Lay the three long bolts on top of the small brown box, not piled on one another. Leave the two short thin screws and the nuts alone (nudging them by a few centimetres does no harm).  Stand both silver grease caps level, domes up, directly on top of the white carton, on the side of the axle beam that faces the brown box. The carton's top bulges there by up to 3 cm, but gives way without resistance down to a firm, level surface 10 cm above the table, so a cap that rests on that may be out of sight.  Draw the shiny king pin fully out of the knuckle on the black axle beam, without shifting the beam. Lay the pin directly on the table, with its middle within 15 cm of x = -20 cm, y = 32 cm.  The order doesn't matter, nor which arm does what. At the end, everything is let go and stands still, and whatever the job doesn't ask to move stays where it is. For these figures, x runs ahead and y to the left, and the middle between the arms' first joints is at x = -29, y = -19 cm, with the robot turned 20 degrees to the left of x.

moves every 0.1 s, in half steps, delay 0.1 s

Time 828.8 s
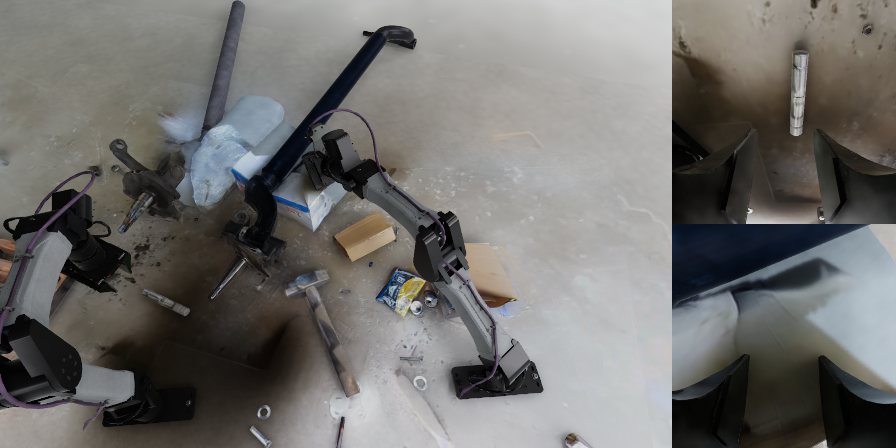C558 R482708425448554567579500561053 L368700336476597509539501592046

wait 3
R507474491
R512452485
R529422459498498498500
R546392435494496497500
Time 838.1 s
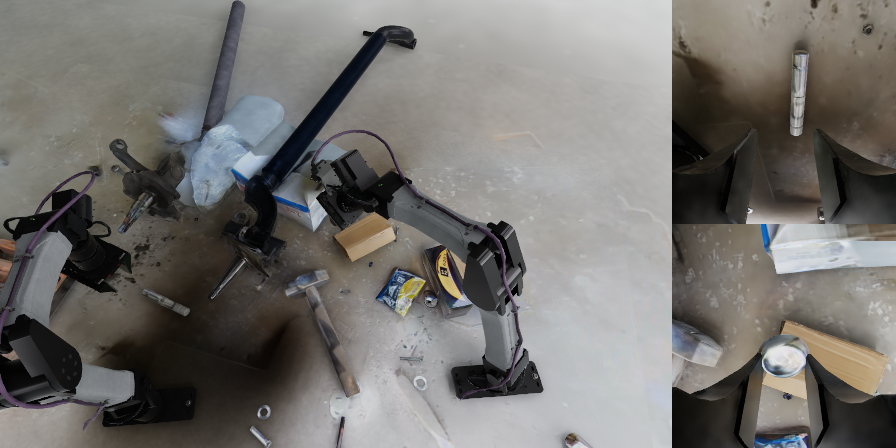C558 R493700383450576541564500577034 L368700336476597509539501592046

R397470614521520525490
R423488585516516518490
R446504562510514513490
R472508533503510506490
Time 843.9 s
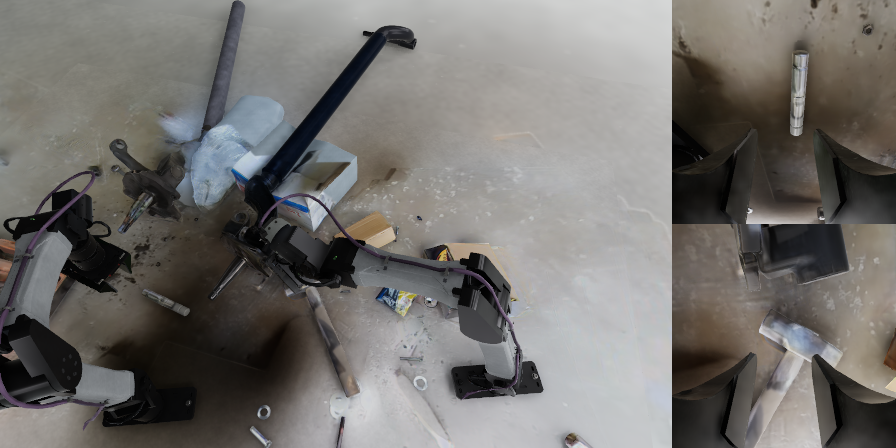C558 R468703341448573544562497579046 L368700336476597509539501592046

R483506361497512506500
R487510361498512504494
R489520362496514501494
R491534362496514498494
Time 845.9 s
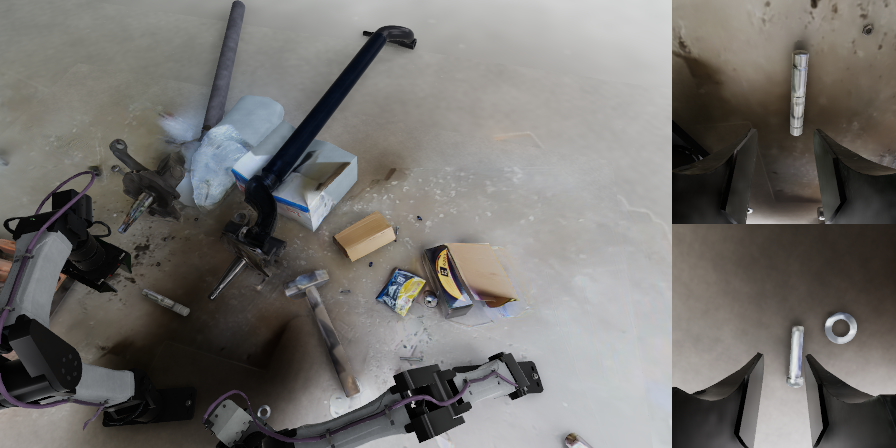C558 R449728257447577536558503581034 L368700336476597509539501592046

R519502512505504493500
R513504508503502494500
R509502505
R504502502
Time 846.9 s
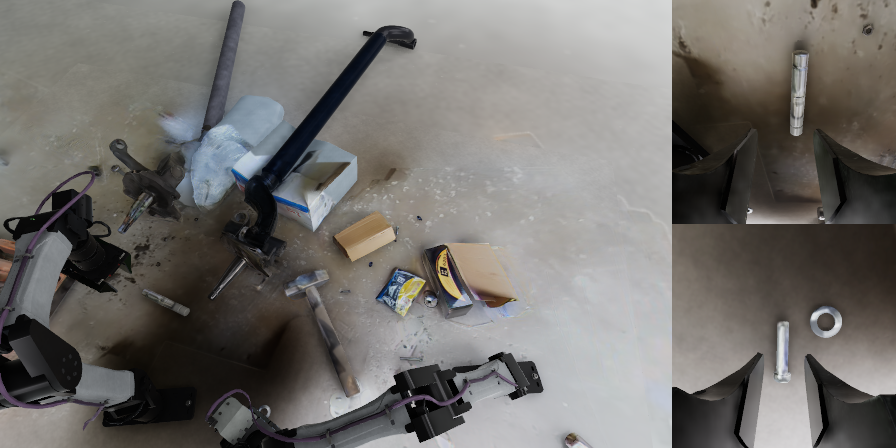C558 R452728259451578539560499580034 L368700336476597509539501592046

R498548500
R490538497
R488526497
R488518497
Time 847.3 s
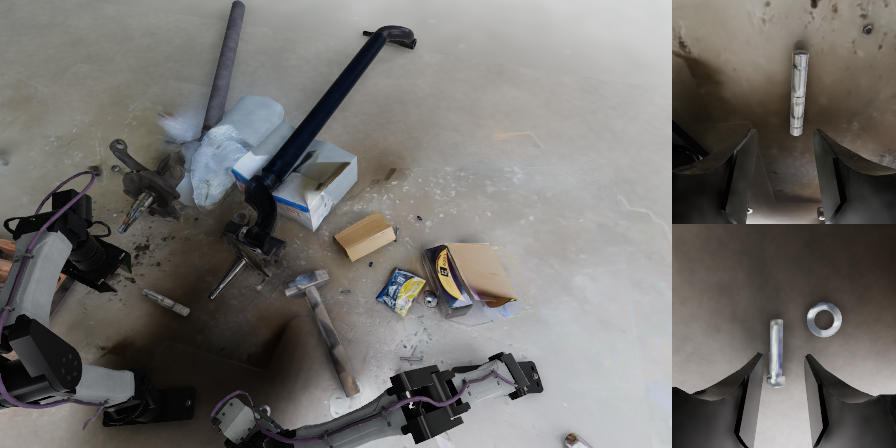C558 R453732260453579539560496580034 L368700336476597509539501592046

R488516497
R490516497
R490516497
R492514499
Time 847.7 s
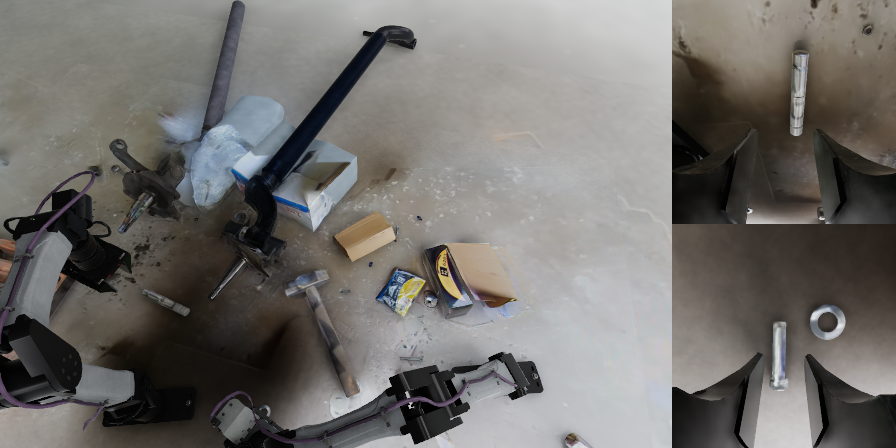C558 R452733259452578539560497580034 L368700336476597509539501592046

R496510499
R498506500
hold
hold
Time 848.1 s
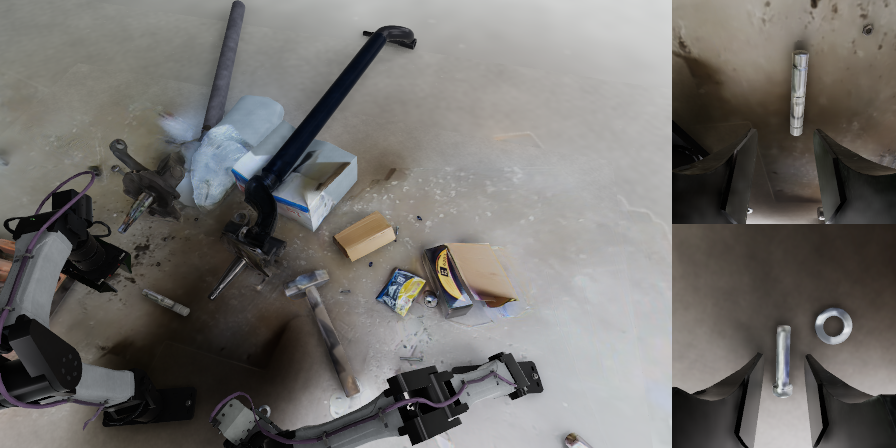C558 R451734259451578539560499580034 L368700336476597509539501592046

hold
hold
R502502500500500498466
R502502500500500498466
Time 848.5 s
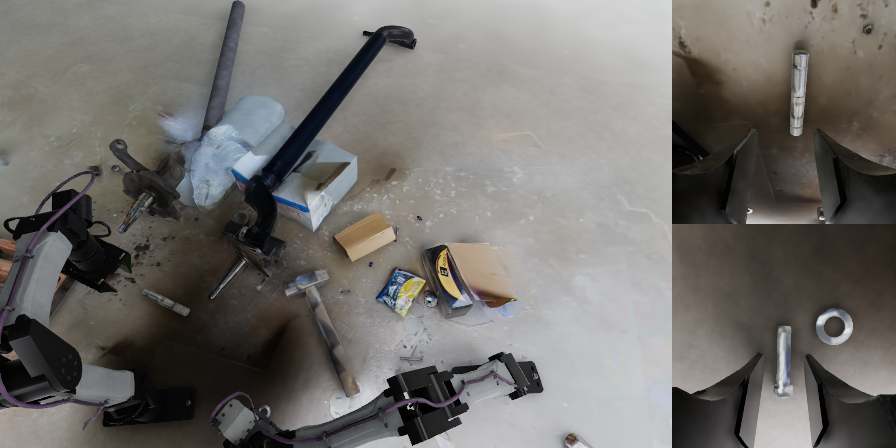C558 R451734259450578539560499580026 L368700336476597509539501592046

R504502502500500498482
R504502501500500498492
R504502501500500498492
R504500501500500498492
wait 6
R502472500
R502446500
R520416535500504500492
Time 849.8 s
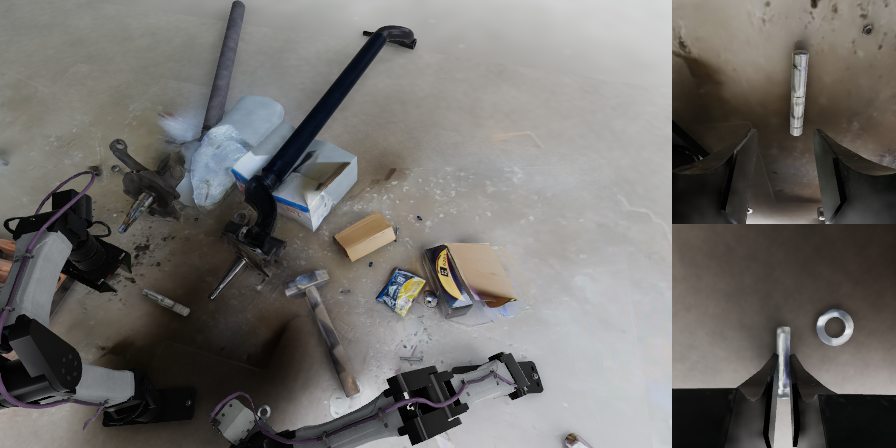C558 R452734259451578539561498580009 L368700336476597509539501592046

R530392566498506502492
R553388606495508505492
R563378641495512509492
R563386655494512515492
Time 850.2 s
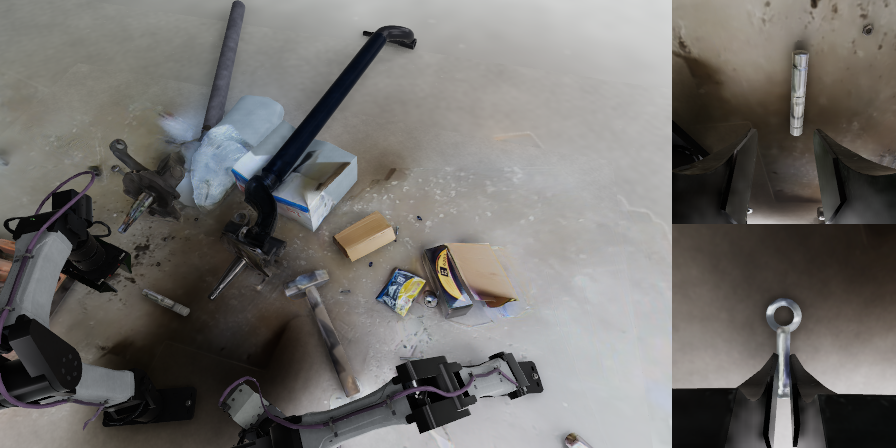C558 R461730269460581542563491577009 L368700336476597509539501592046

R550402647494510519492
R545424637493506521492
R543434635493504521492
R543436637495502522492
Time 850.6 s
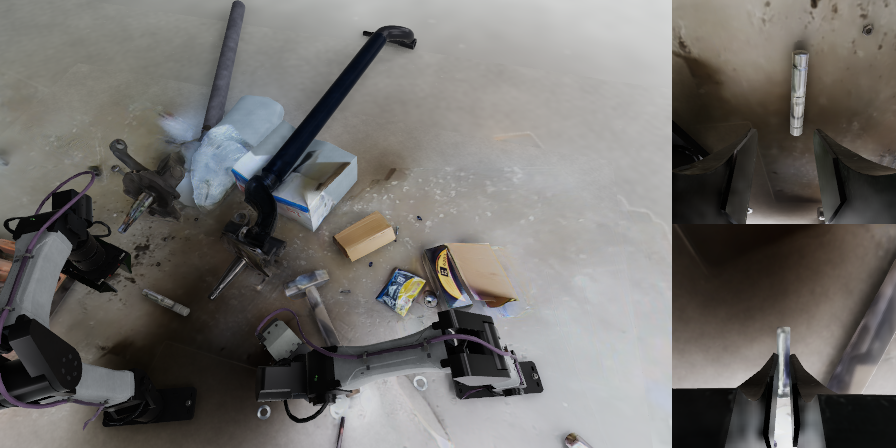C558 R477723296467583545571490570009 L368700336476597509539501592046

R539432640497502524492
R536430642499502524492
R538432642499500524492
R540436642501500522492
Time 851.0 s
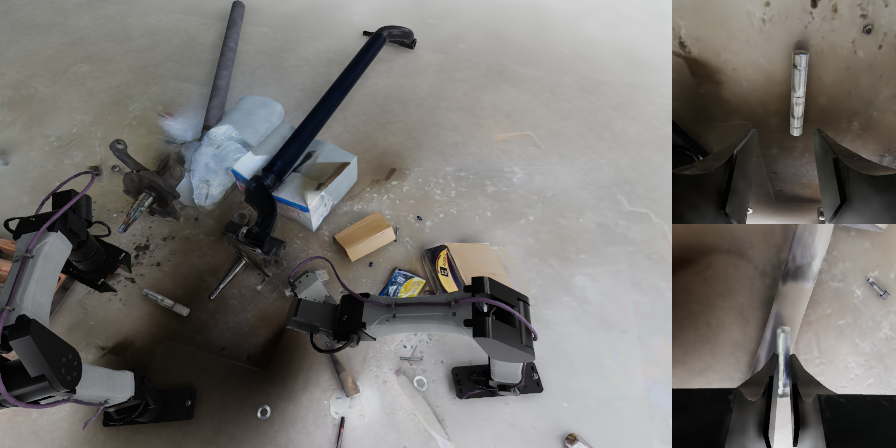C558 R490722321472585545577492563009 L368700336476597509539501592046

R544438645501498520492
R544438647503498521492
R544438647505498521492
R546436649507496521492
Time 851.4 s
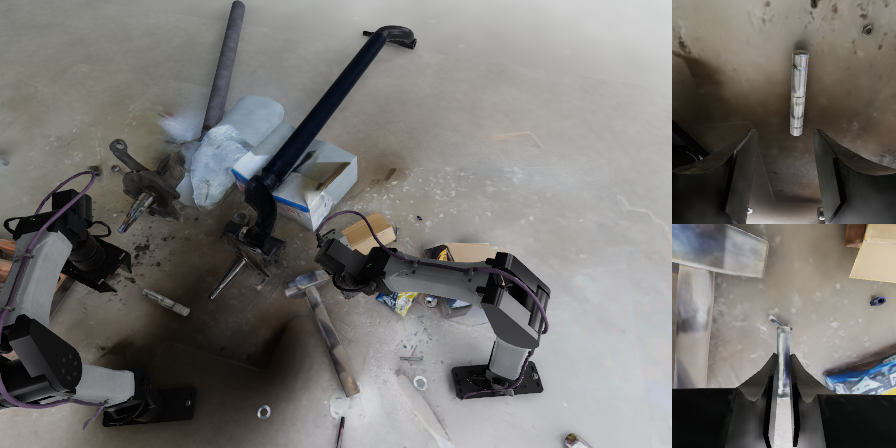C558 R504721345477587544583494556009 L368700336476597509539501592046

R541434652509496521492
R534434658511496522492
R530442661512496520492
R529466641508494513492
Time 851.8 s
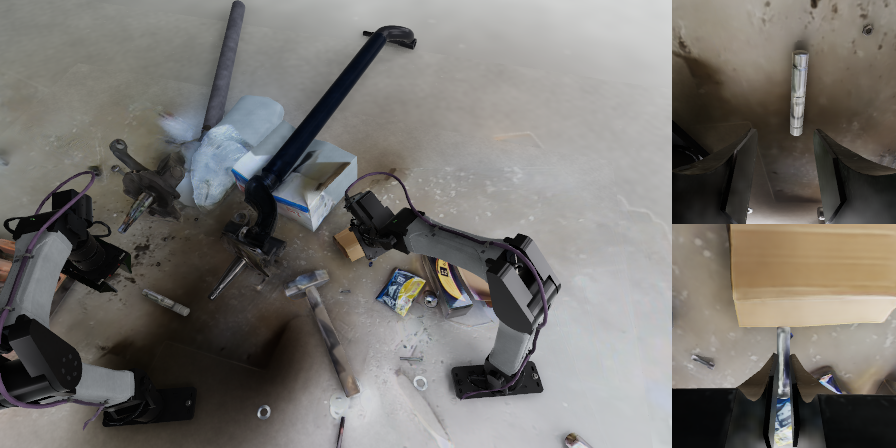C558 R517717368478586546587497549009 L368700336476597509539501592046

R527478622507492511492
R513488588507490511492
R502492565509490511492
R487484539509490511492
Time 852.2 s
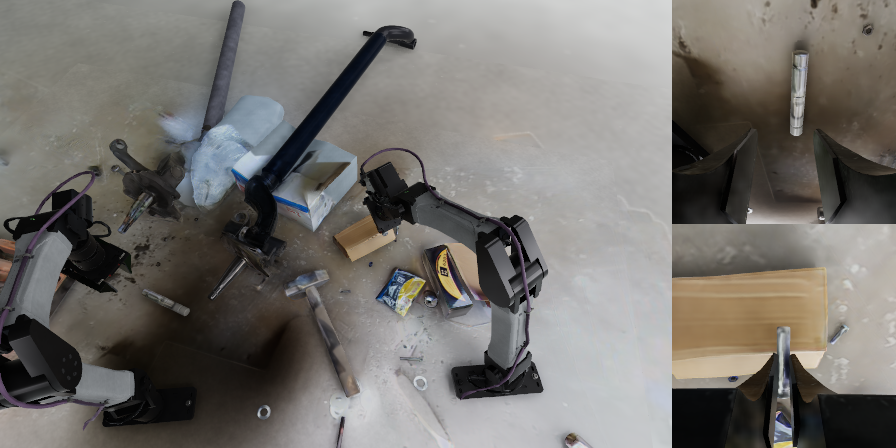C558 R526720385479587545589498546009 L368700336476597509539501592046

R476472531513490512492
R470460530514490514492
R472456531516492514492
R472456531516492514492
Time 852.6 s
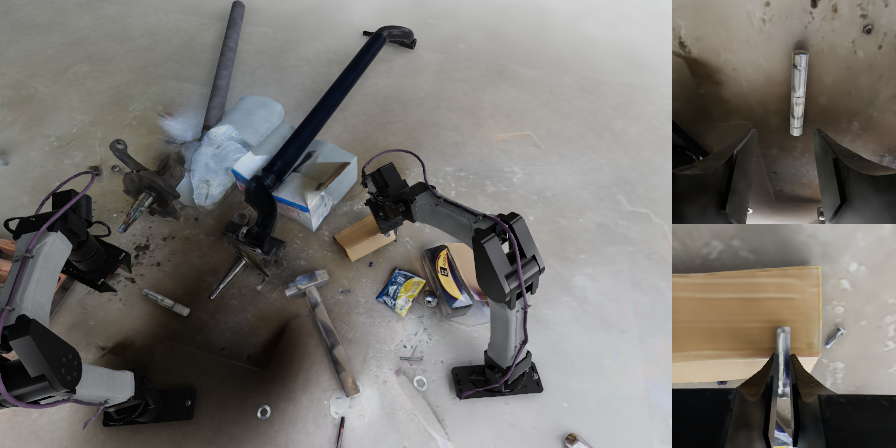C558 R527723386479588543588498548009 L368700336476597509539501592046

R472456533516494514492
R474458531514494514492
R479464526513496512492
R488476515509498507492
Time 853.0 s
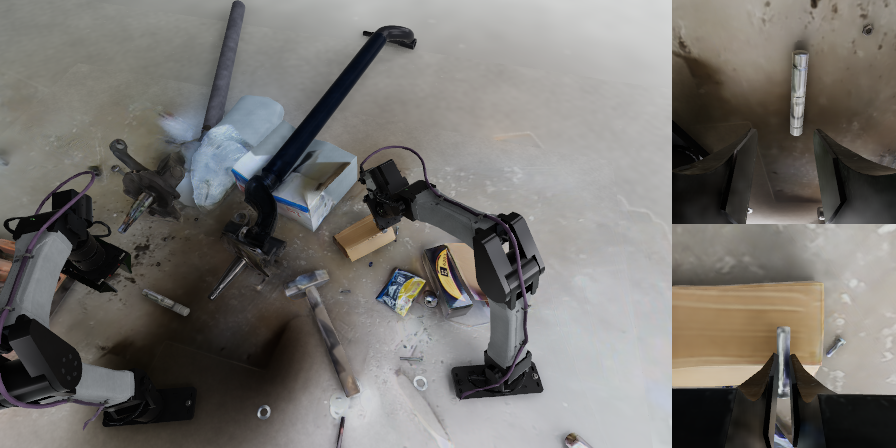C558 R524720388474585546586499550009 L368700336476597509539501592046

R497486506
R502490502
R504492501
R504492499
